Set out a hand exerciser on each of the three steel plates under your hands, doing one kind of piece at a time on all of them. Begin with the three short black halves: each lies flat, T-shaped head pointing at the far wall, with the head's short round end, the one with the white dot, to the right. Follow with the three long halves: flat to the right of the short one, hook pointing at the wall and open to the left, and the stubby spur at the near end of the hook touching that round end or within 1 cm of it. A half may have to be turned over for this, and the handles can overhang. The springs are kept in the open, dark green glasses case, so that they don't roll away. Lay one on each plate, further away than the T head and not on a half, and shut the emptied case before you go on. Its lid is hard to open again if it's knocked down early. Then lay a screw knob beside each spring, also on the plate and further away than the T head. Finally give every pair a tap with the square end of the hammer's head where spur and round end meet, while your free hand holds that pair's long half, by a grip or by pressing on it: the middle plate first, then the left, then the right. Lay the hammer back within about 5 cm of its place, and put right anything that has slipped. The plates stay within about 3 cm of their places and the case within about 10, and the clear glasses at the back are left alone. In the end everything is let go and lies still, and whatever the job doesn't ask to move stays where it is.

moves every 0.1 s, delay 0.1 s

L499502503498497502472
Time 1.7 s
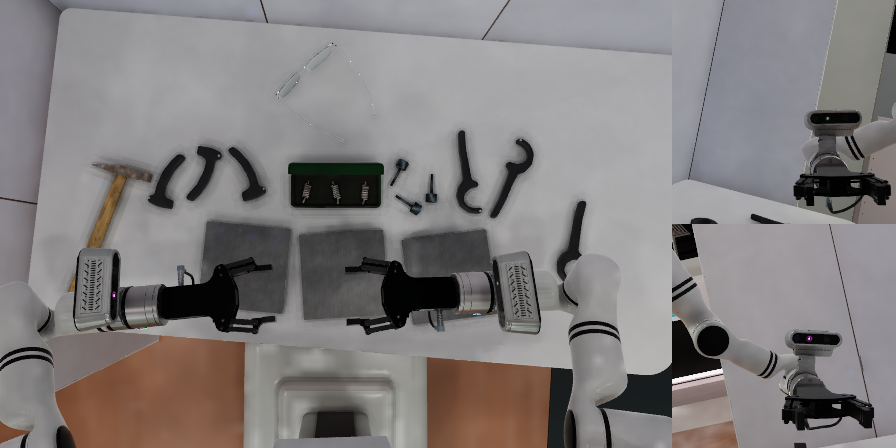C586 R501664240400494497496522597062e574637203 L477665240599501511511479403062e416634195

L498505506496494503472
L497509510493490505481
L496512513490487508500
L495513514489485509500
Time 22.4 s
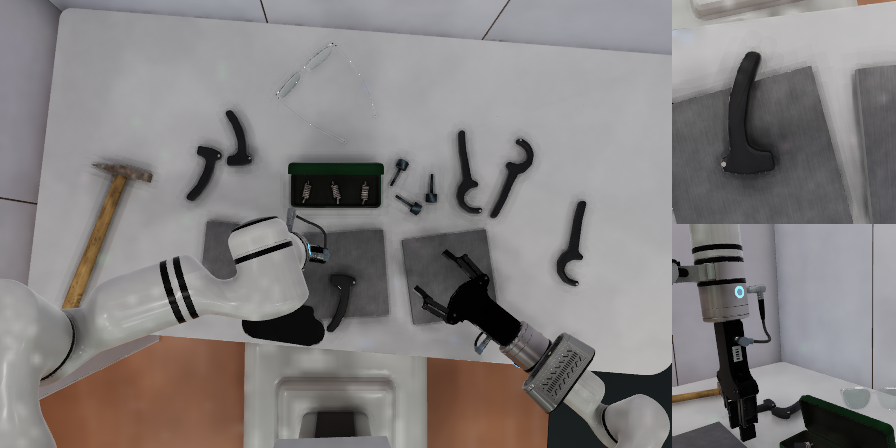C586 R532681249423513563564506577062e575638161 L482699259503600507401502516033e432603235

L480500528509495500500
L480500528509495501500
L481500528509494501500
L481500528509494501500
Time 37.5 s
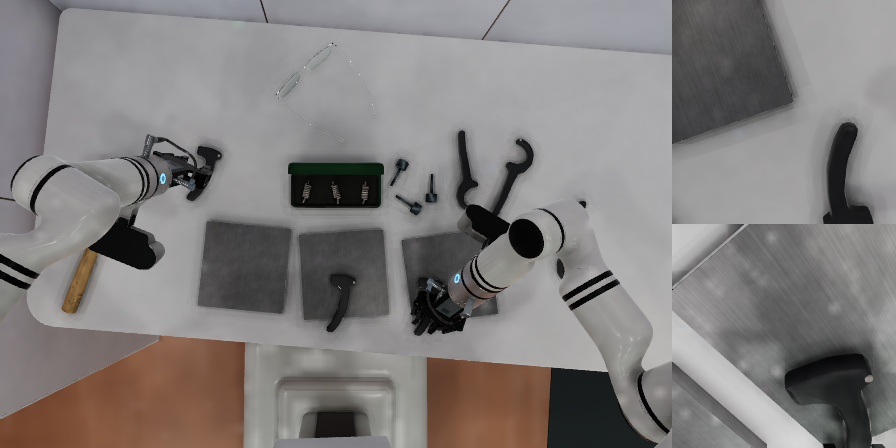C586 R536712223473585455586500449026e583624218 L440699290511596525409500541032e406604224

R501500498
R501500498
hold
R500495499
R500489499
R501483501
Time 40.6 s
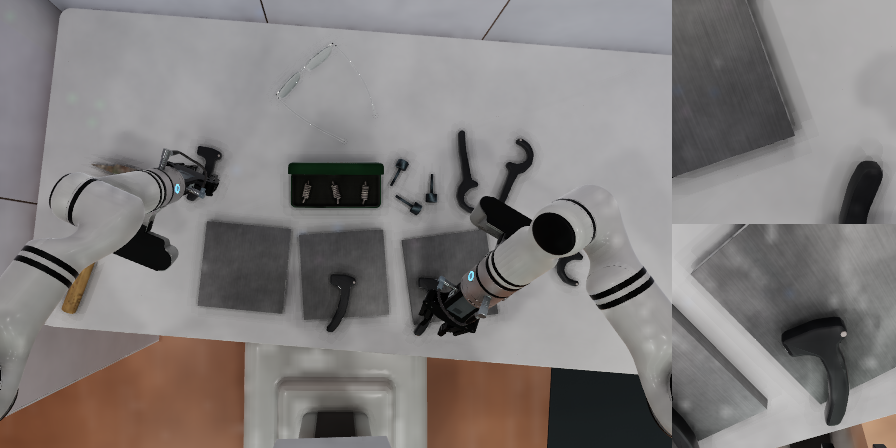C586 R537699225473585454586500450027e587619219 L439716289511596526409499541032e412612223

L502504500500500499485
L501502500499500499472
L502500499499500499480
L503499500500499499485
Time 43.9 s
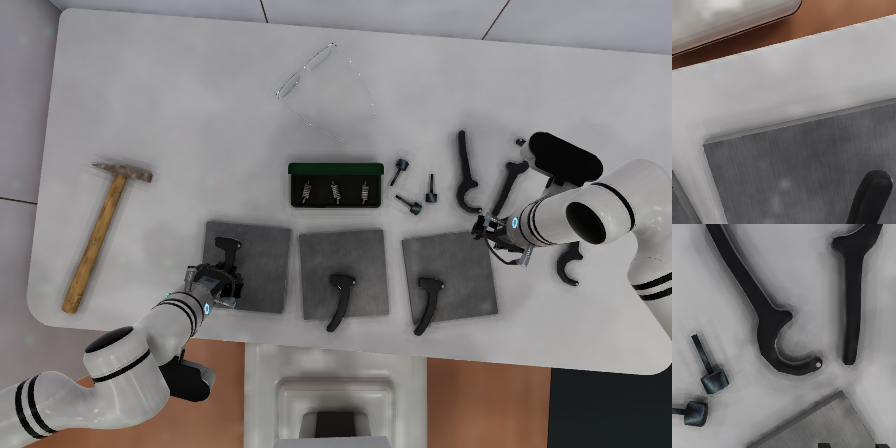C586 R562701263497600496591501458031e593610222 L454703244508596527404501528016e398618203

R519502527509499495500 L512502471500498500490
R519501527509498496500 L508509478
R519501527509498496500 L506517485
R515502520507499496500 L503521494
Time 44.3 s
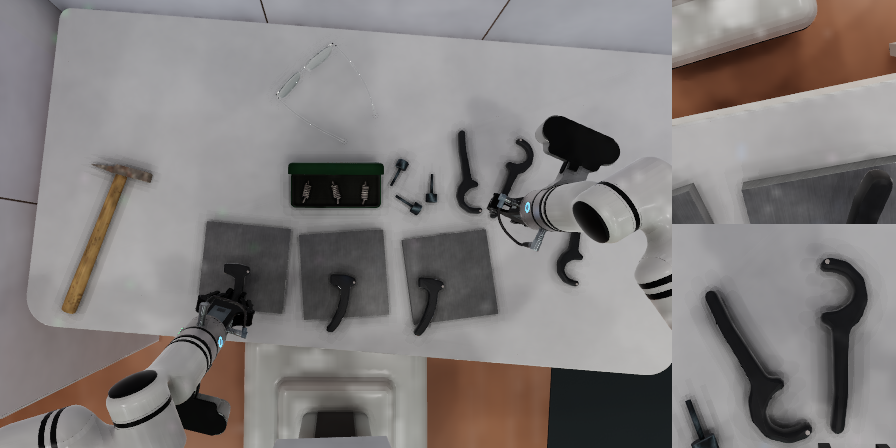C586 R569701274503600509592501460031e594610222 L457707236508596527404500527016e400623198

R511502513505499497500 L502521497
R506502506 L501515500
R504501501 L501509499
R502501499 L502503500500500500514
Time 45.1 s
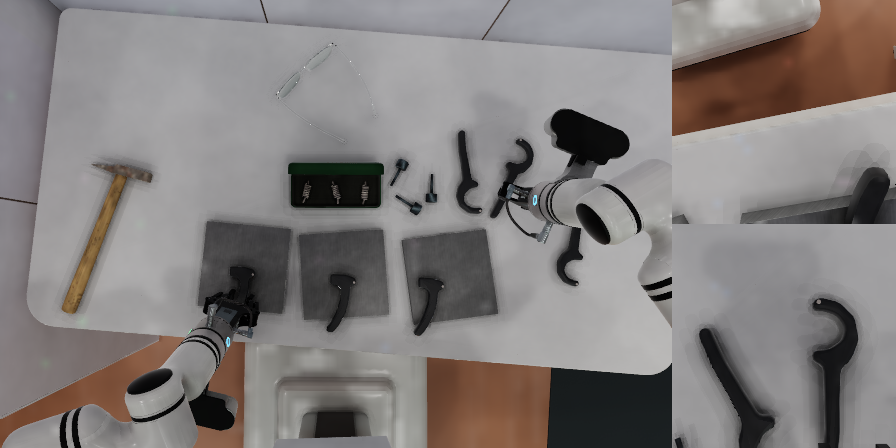C586 R572701277506599513592500461031e594610221 L457713235508596527404500526027e402624197

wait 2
L500495499
L500489500
L500483500
L499481500
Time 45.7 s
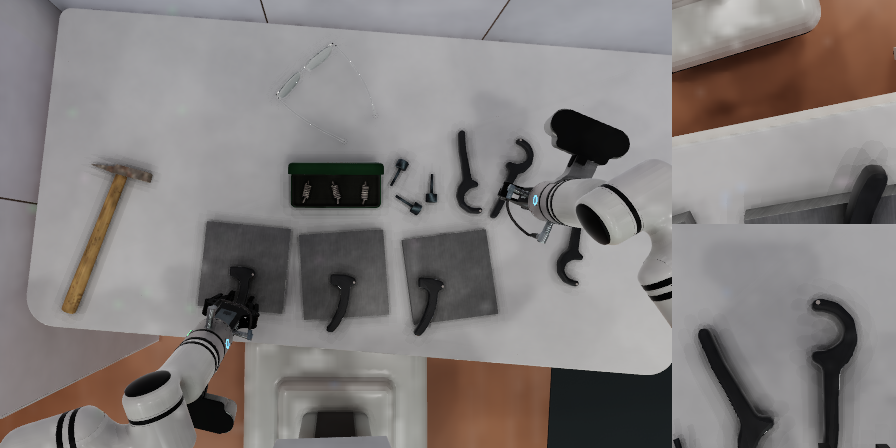C586 R572701277506599513592500461031e594610221 L457710234508596527404500526027e401624197

L499483499
L499486500
L499490500
L499492500
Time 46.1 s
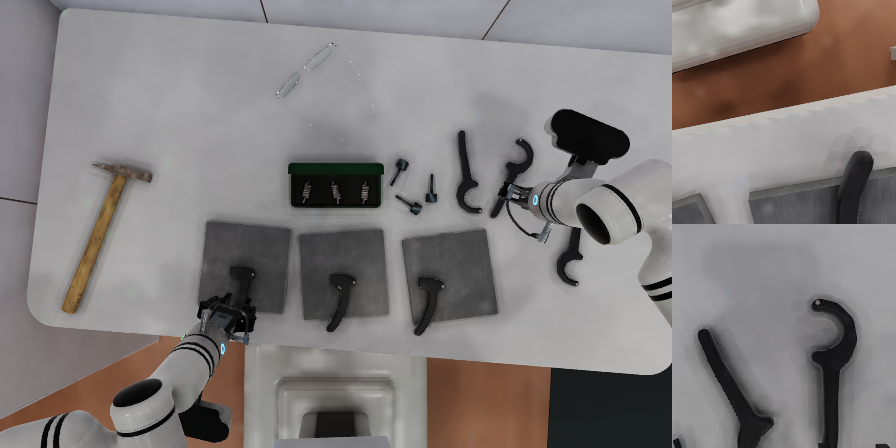C586 R572701277506599513592500461031e594610221 L457704234508596527404501527027e400622199

L499492500e497494507
L500492500e497494507
L499493499
L499494498
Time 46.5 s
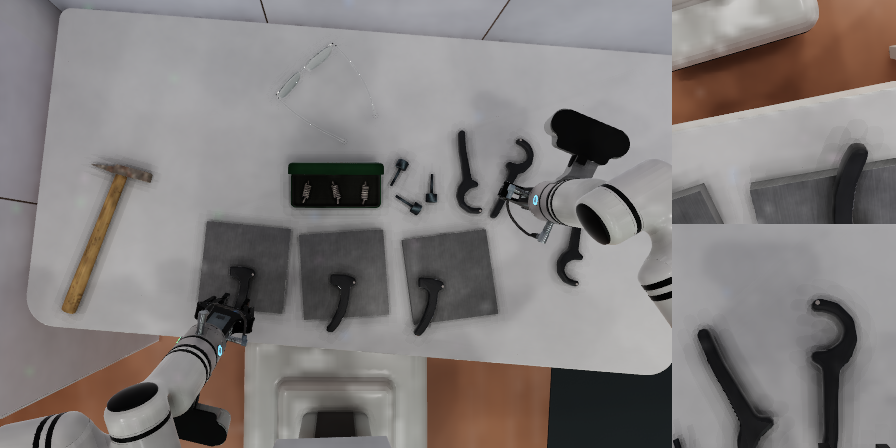C586 R572701277506599513592500461031e594610221 L457701234508596527404501526027e400621201

L499494499
L500496501
hold
hold
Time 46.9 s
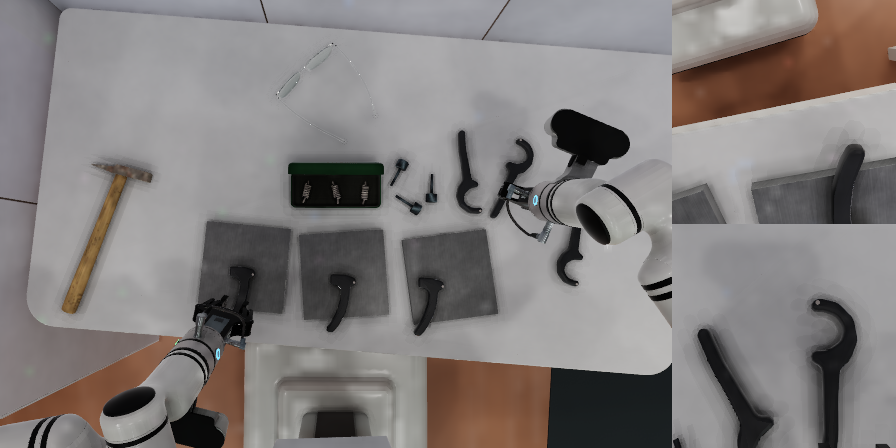C586 R572701277506599513592500461031e594610221 L457700233508596527404500527027e399620201

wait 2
R501502501
R501505503
R501506504
R499503504
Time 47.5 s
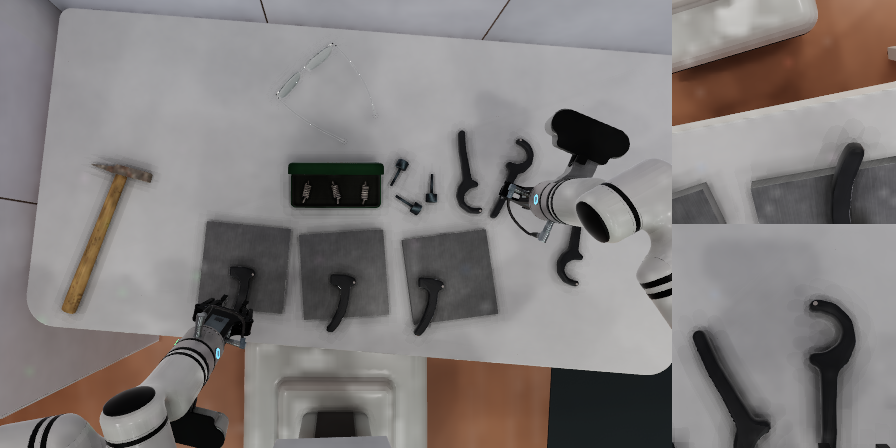C586 R573703278506599513592499460031e593610222 L457700234508596527404500526027e399620201

R499503504
R500504505
R500505505
R499504505
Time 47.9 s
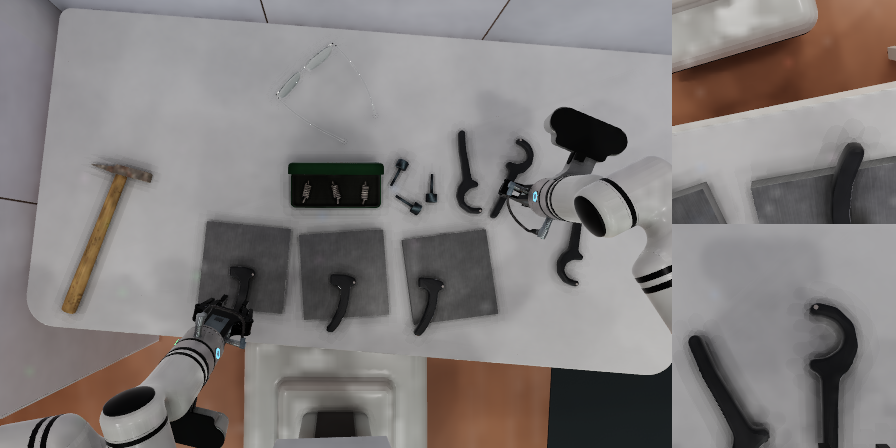C586 R574705279506599513592499460031e592611222 L457700234508596527404500526027e399620201

R499505505
R500505505
R499504505
R499504505
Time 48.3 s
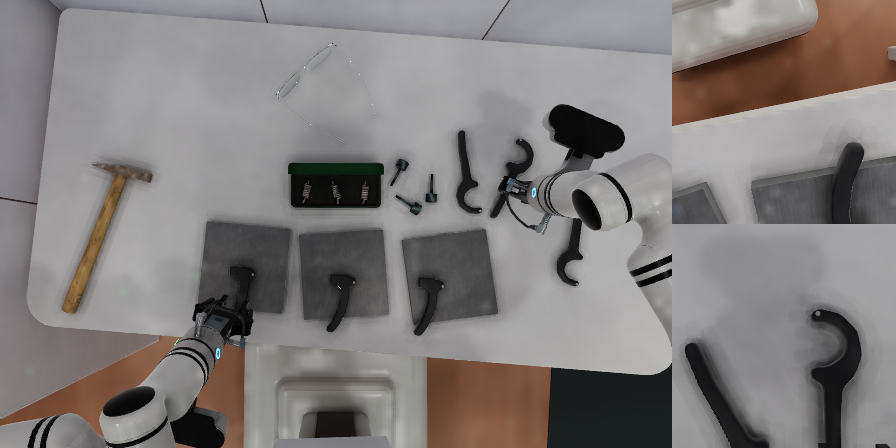C586 R574707281506599513592499461031e591612223 L457700234508596527404500526027e399620201

R499505504
R498505503
R498505503
R498505504
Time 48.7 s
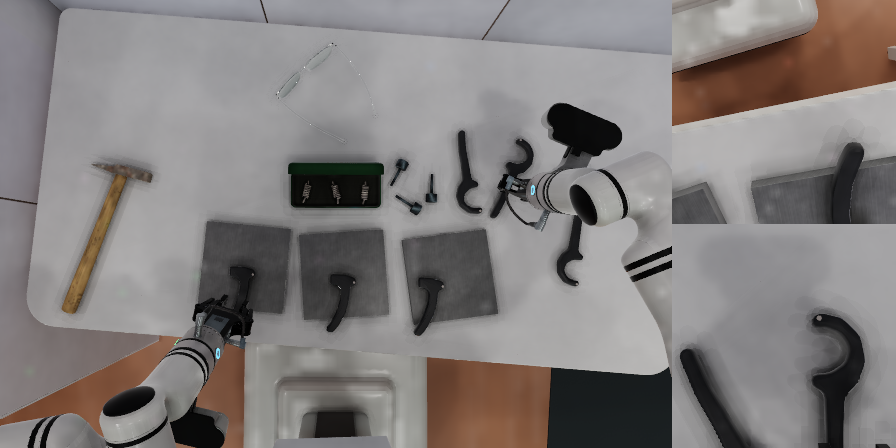C586 R575709282506599513592499461031e589612224 L457700234508596527404500526027e399620201

R498506504
R498506503
R498505503
R498504503
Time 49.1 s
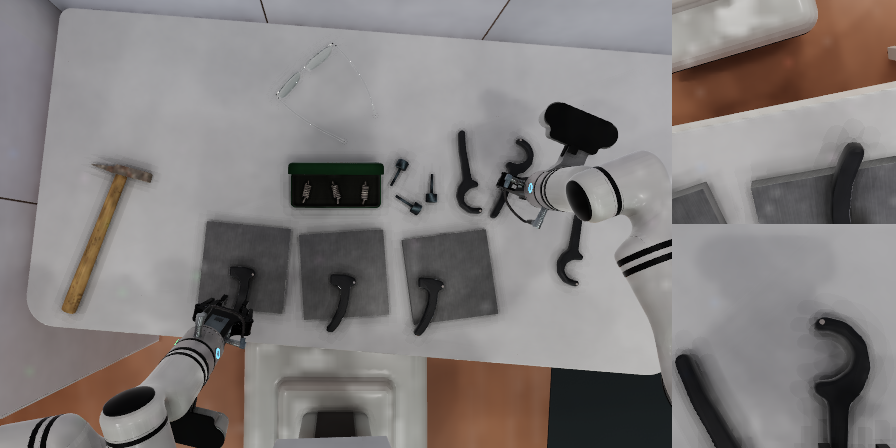C586 R575712283506599513592499461031e587613224 L457700234508596527404500526027e399620201

R497504502
R497505501
R498506501
R499505501
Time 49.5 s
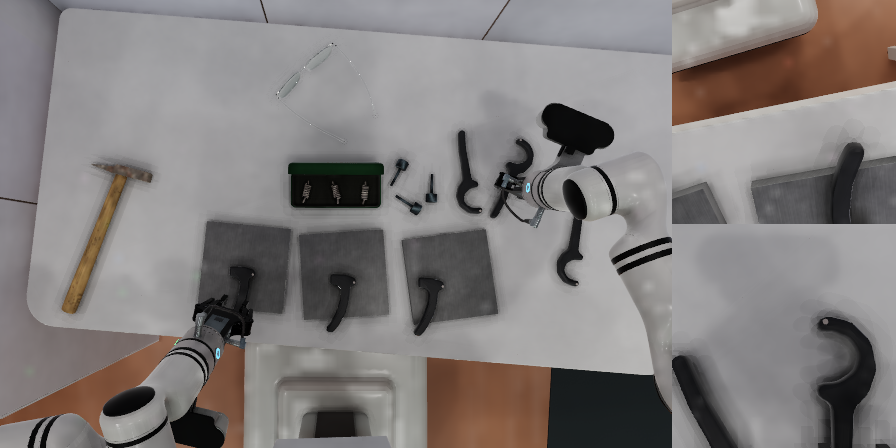C586 R575714283506599513592499460031e586614225 L457700234508596527404500526027e399620201

R498503502
R498502502
R498502501
R498502501
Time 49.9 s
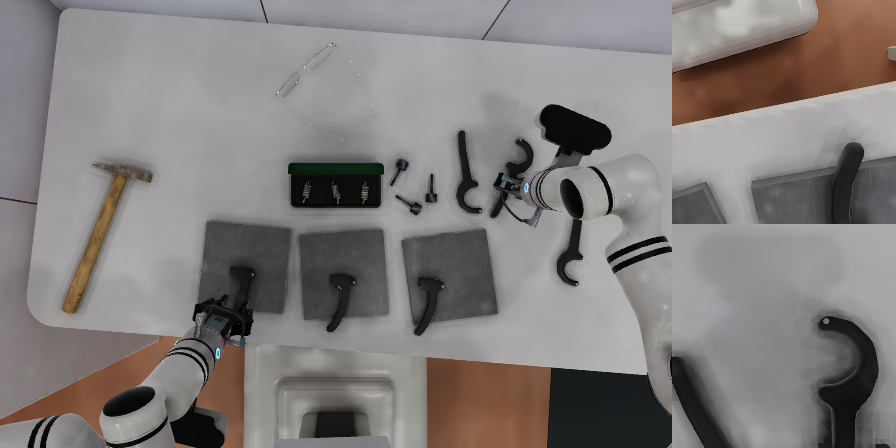C586 R575716283506599513592500461031e585615225 L457700234508596527404500526027e399620201

R499502501
R499502501
R498502501
R500500500
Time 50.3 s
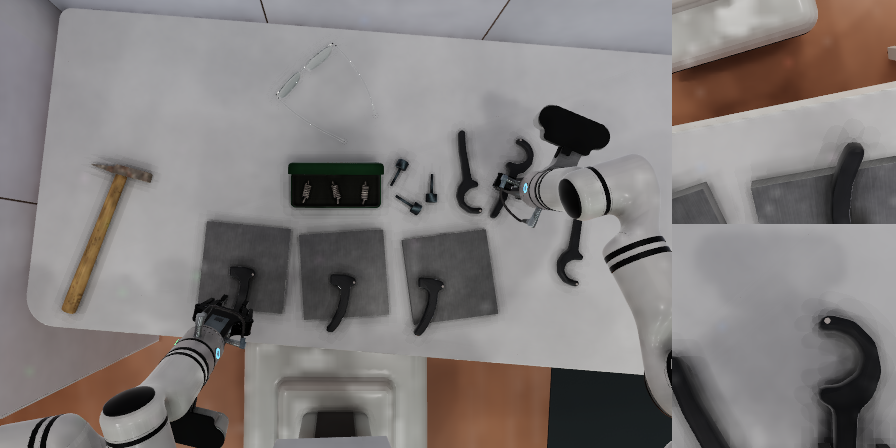C586 R575717283506599513592499461031e584615225 L457700234508596527404500526027e399620201

hold
R500499500
hold
hold
R498500499500500500485 L495499499498500500500
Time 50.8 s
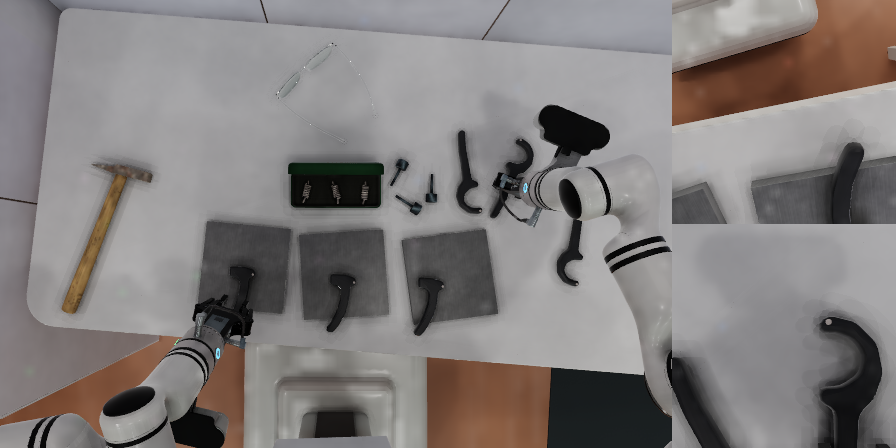C586 R575717284506599513592500461031e584615225 L457700234508596527404500526027e399620202

R497499499499500500485 L490498499496500501500
R498499500499500500473 L481496500494500502500
R498499501500500500481 L474495500492500502500
R498499501500500501487 L469495501491499502500
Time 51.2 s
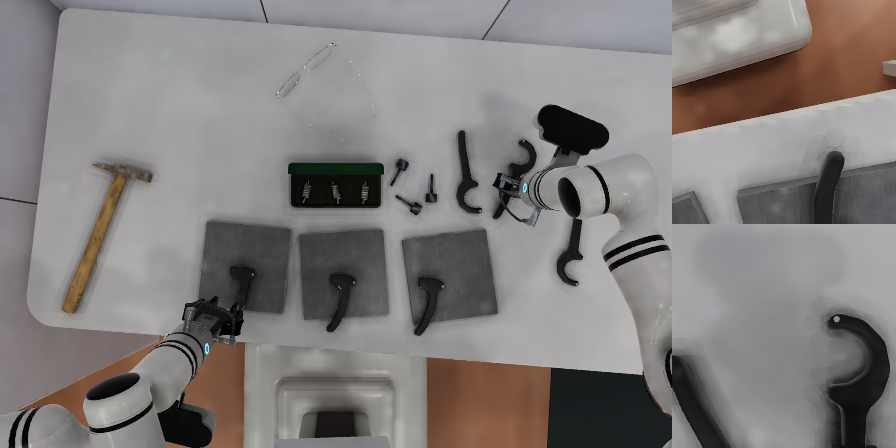C586 R575716283506599512592499461014e584615225 L452699233506598520404501527027e396616203

R498500501500500501487 L470495500490499503500
R499494500500501500487 L471494500490499503500
R499489501 L472494500491499502500
R501491501 L482496501495499501500
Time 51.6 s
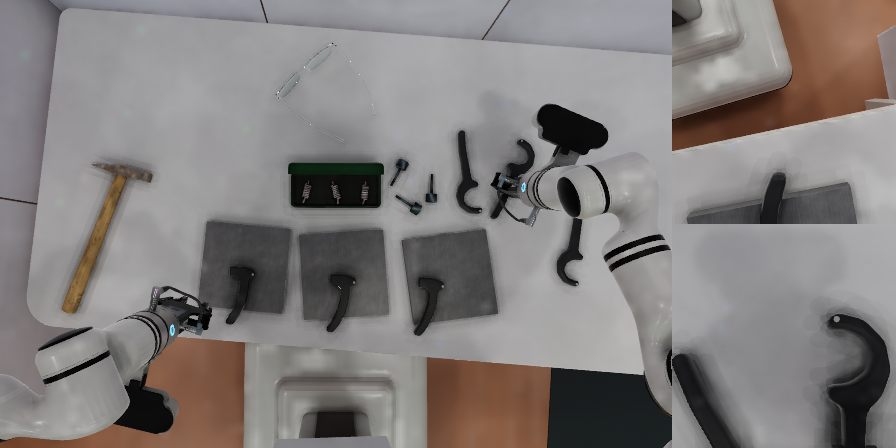C586 R574715283505599512592500460014e584614225 L440696233502600506404500527027e391607206

R503488499 L491498501497499501500
R501484499 L496499500
R503483500 L494499501498500501500
R503486499 L494499499
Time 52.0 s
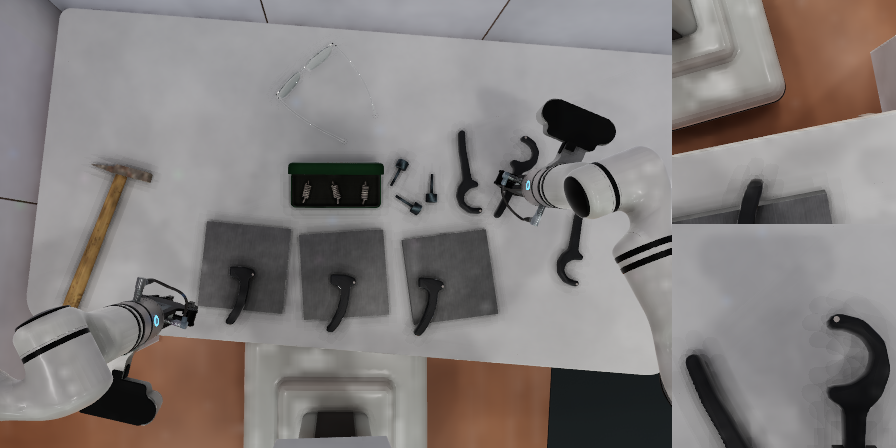C586 R574709283506599512592499461014e587612225 L436695233501600501403500526027e390604207

R501490499 L496499500
R501492499 L498500500
R500493499
R500492499
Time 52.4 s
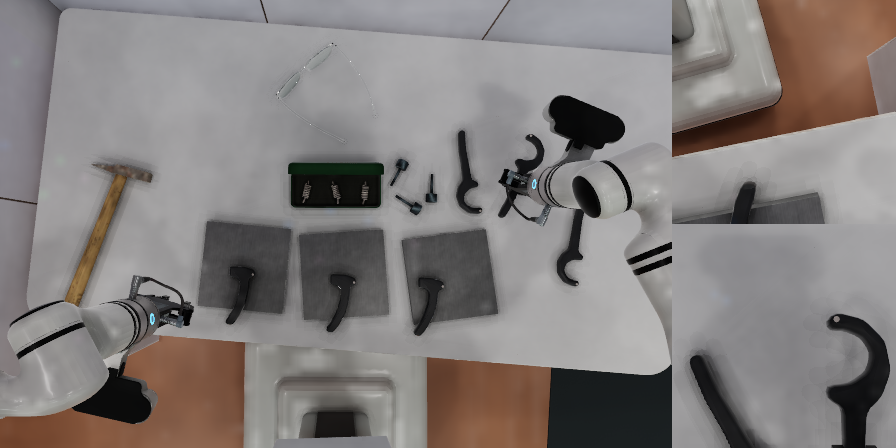C586 R574706283506599512592499461014e589611225 L435695233500600501403500526027e390603207

R500492499
R501493500
R501495500
R500497500
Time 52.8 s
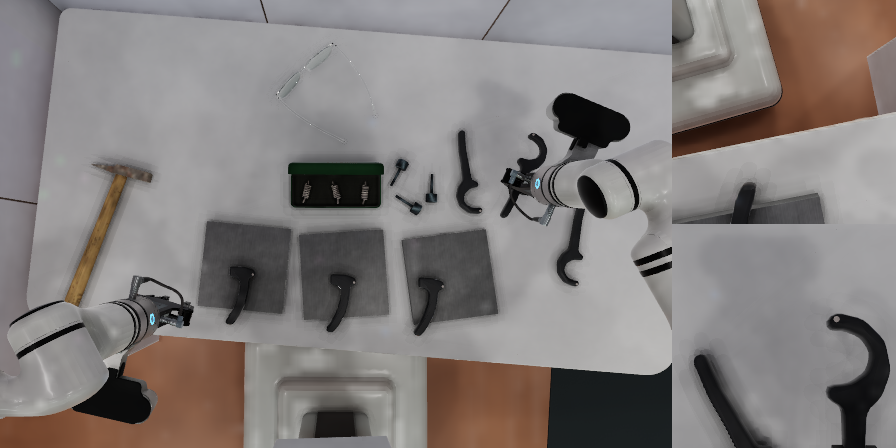C586 R574703283506599512592499460014e590610225 L434695233500600501403500526027e390603207

hold
hold
hold
R498499495500499500490
R496499489500498500490
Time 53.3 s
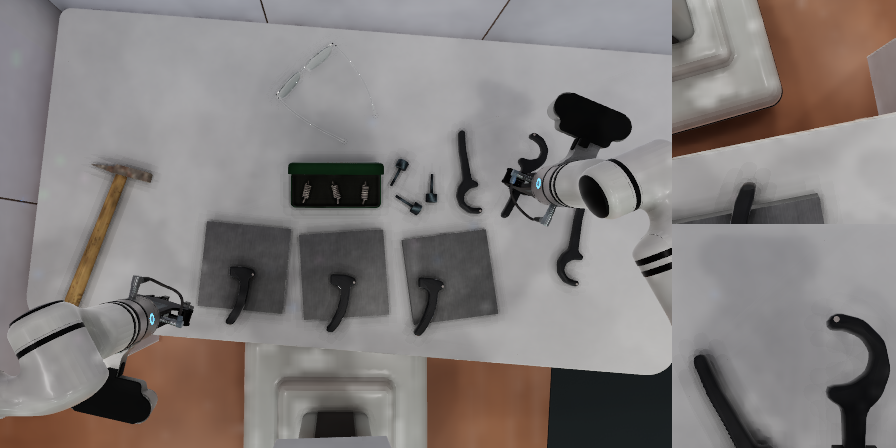C586 R573703282506599513592500461014e591610224 L434695233500600501403500526027e390603207

R494501479500496500490
R493501472500495500490
R492501468500495500490
R493501469500495499490
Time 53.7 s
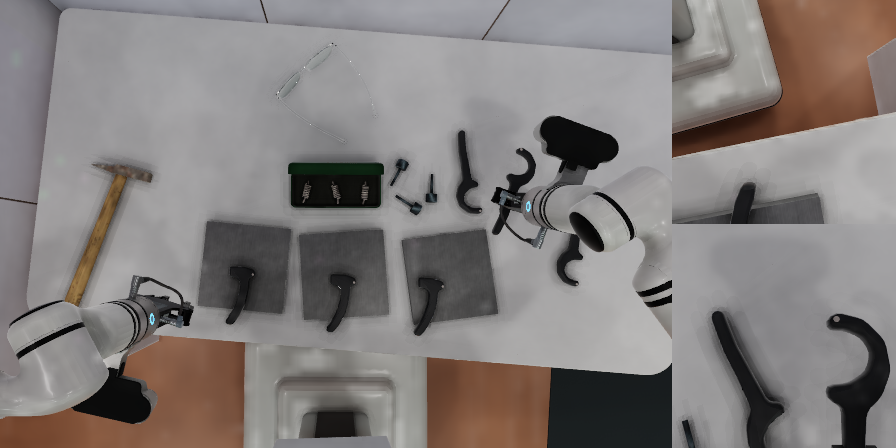C586 R569702273504599514594501467014e595611219 L434695233500600501403500526027e390603207

R492502469499495499490
R491501469499495499490
R491501469500495499490
R491501469500494500490
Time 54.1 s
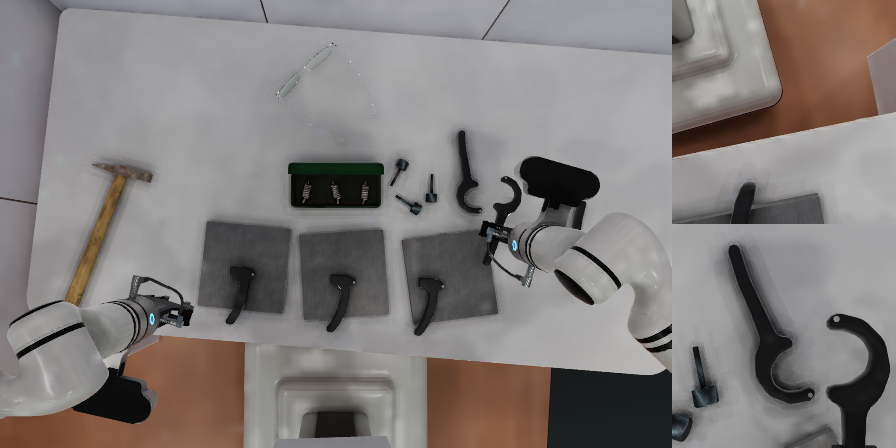C586 R563702260503599514597500474014e599613213 L434695233500600501403500526027e390603207

R491501469500494500490
R491501469500495499490
R490501469500495499490
R488501469500495500490
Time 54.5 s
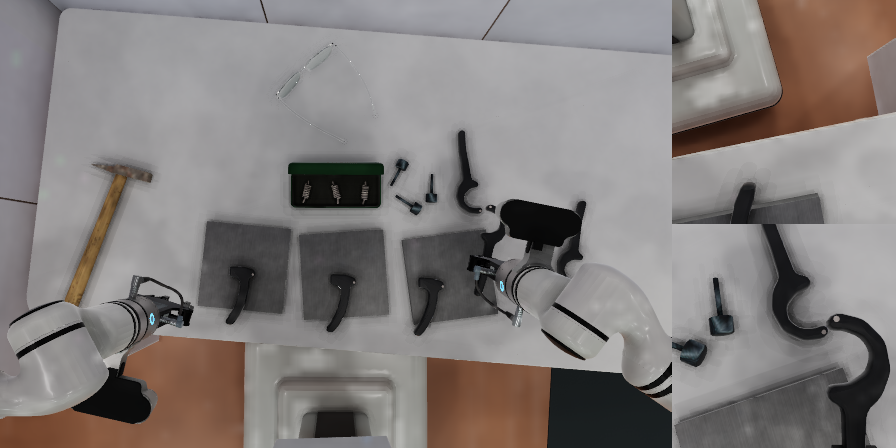C586 R559702248503599514598500482014e601615208 L434695233500600501403500526027e390603207

R488501469500495500490
R489501469499494500490
R489502470500494500490
R489502471500495500490
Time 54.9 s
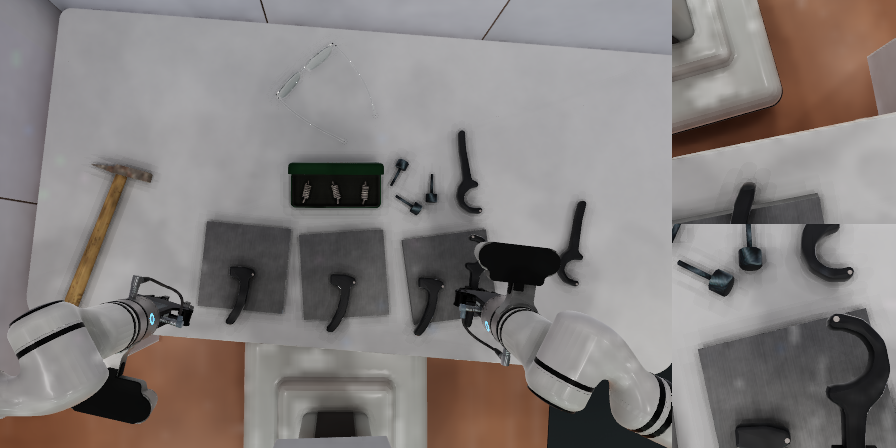C586 R554703237502599514599500489014e601617205 L434695233500600501403500526027e390603207

R491511478500497500490
R494518487500498500490
R495521494
R495521499
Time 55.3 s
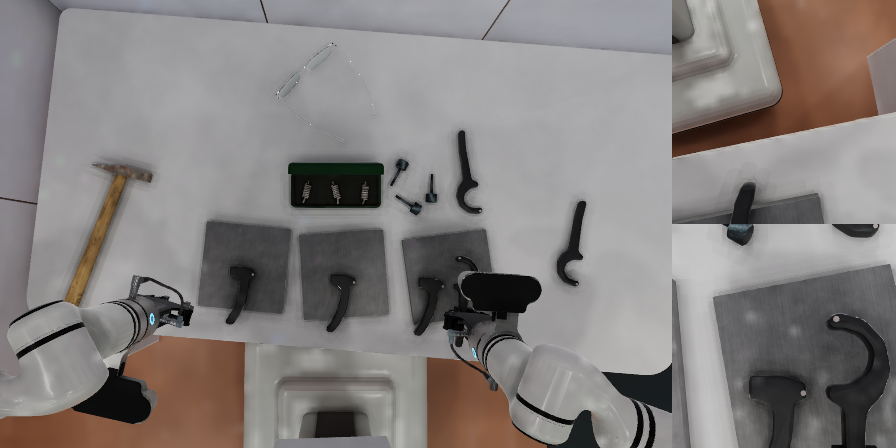C586 R551708229501599514600500494014e600622201 L434695233500600501403500526027e390603207

R495515501
R495508500
R497503500500500501514
R499502500500500500513
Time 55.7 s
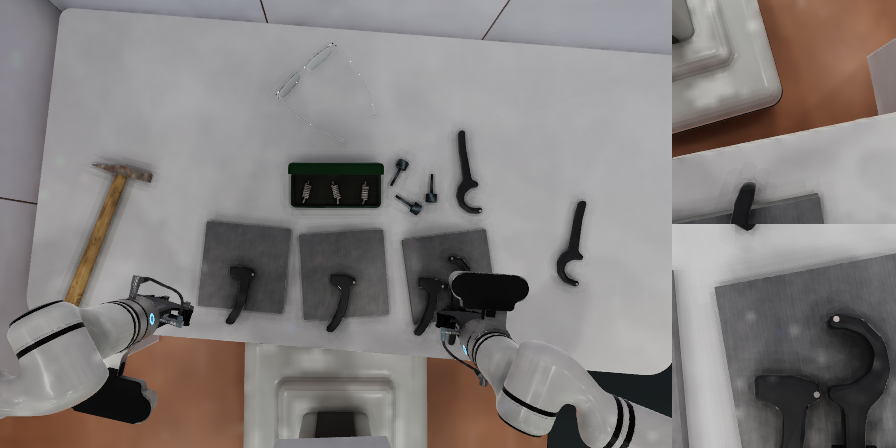C586 R549712230500599514600500494014e598624200 L434695233500600501403500526027e390603207

R500501500500500500511
hold
hold
hold
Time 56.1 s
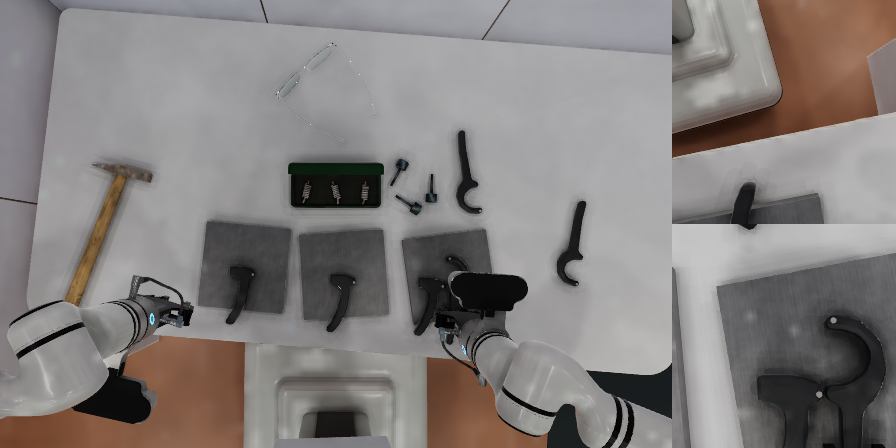C586 R549713230500599514600500493025e598624200 L434695233500600501403500526027e390603207

hold
R500495500
R500489500
R500477499
R501469500
R501472500
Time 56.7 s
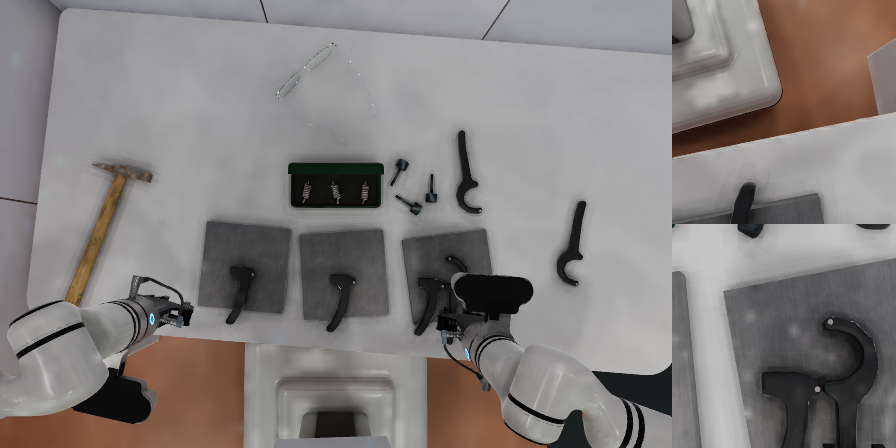C586 R549706229500599514600501493025e599622201 L434695233500600501403500526027e390603207

R502478499
R501489499
R501496501
hold
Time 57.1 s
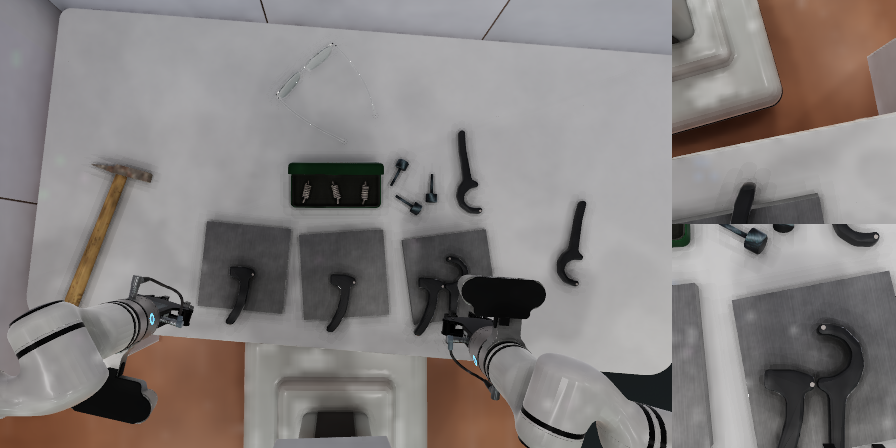C586 R549699229500599514600501494025e600620203 L434695233500600501403500526027e390603207

hold
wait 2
R506500502500500500508
R511501505501500500508
R521502509501501500505
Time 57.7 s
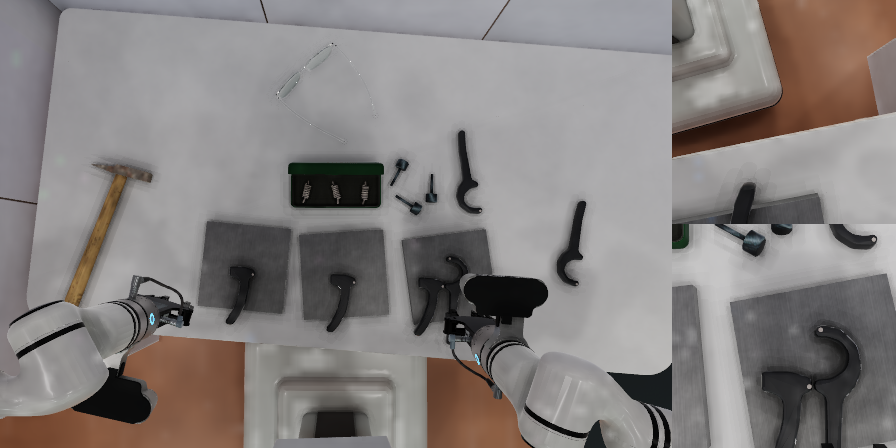C586 R551699230500599515600501494032e602618202 L434695233500600501403500526027e390603207

R528502511501502500500
R533501513501503500500
R532501512
R532501513500503500500
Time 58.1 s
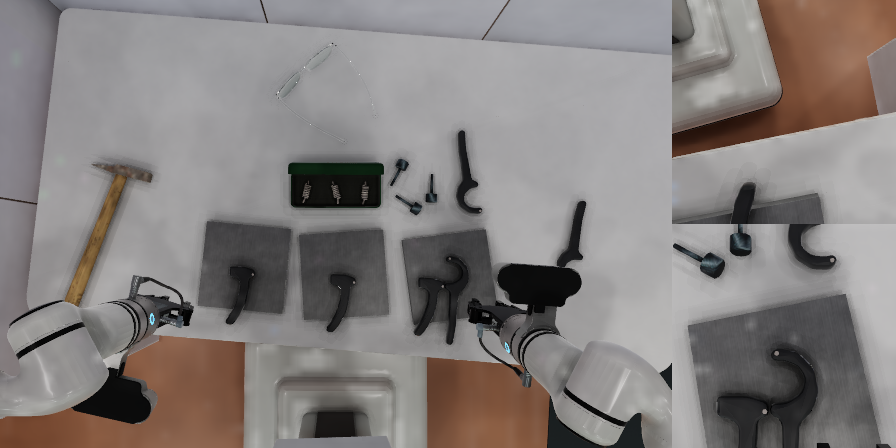C586 R562699235500599516600501492032e608612197 L434695233500600501403500526027e390603207

R531502513500503500500
R531502514500503500500
R531501514
R531500514500502500500
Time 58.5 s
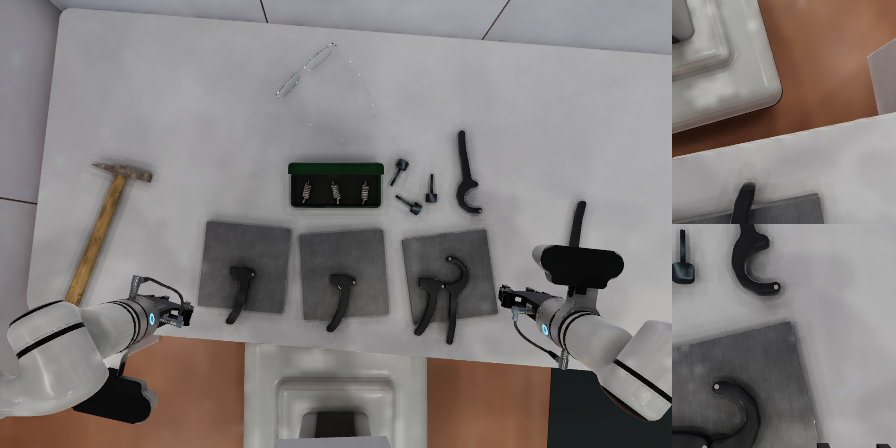C586 R573700240500599516599501489032e613605194 L434695233500600501403500526027e390603207

R531501513500503500500
R530501513500503500500
R530501513499503500500
R529500514
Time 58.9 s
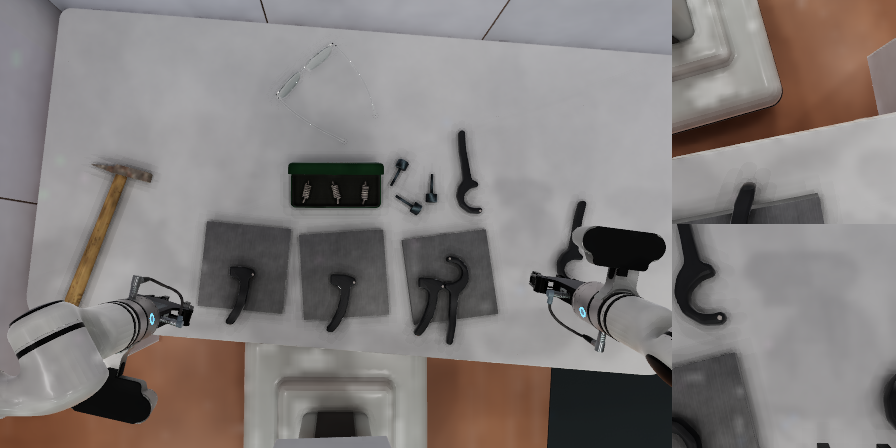C586 R586700245501599515599501486032e615600193 L434695233500600501403500526027e390603207

R526500514
R516500510500502500500
R513500508
R512500508
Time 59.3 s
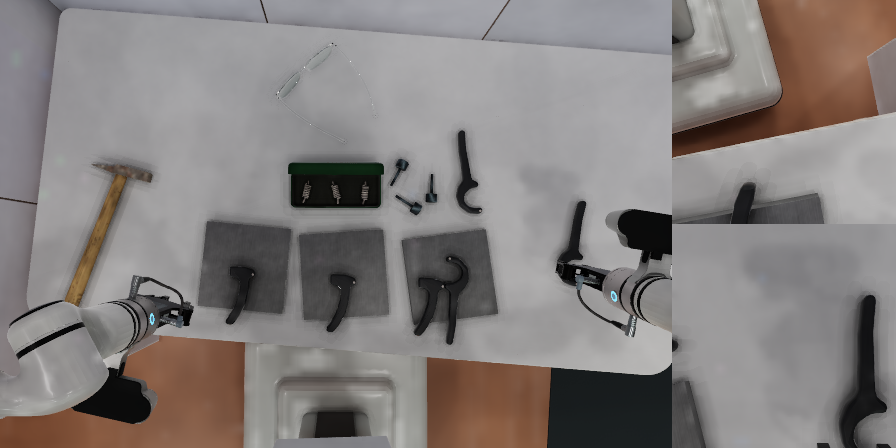C586 R596701249502599514599501484032e616598193 L434695233500600501403500526027e390603207

R513500507
R509500506
R507500505500501500500
R505499504
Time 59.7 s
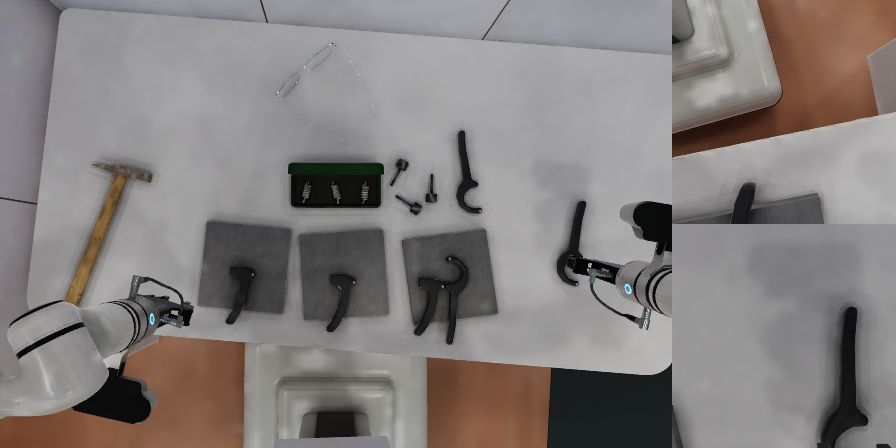C586 R600701252502599514599500483032e616597194 L434695233500600501403500526027e390603207

R504500503
R505500503
R506500504
R506500505
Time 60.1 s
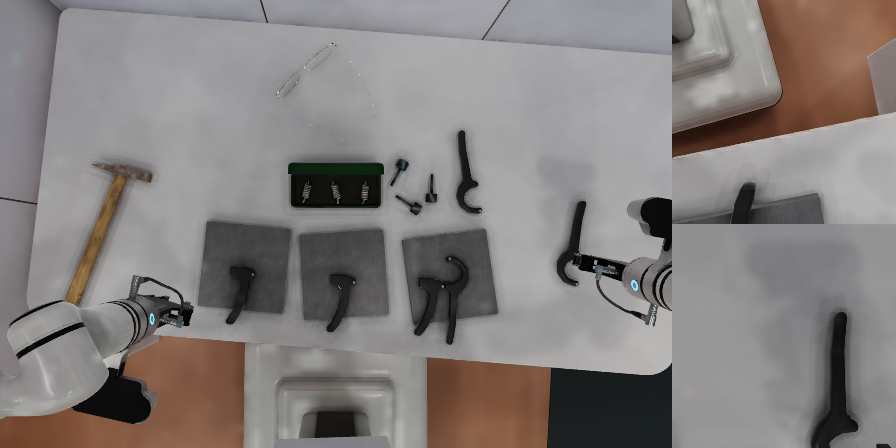C586 R602701252502599514599500483032e616597194 L434695233500600501403500526027e390603207

R504500503
hold
hold
hold
